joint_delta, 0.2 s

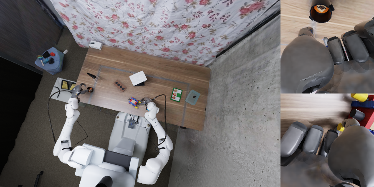R joints -35 -31 -41 -112 -26 -65 55, 462 -42 31, -40 59 -70, -69 31 65, 13, tips -24 -159 231, -23 -179 231, 0 -139 141, 17 -145 132, 34 -150 121. L joints 86 45 -25 -119 27 36 -27, 463 524 114, 26 -23 -94, 59 81 -3, 36, tips -43 146 235, -42 192 234, -8 139 139, 10 147 132, 30 150 125. Camera 310 -83 1305, 19 5 -98, 25 -97 0

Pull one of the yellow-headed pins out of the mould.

R496495504496501503501487 L500500500500500500500502t500500500i500499500m500500500
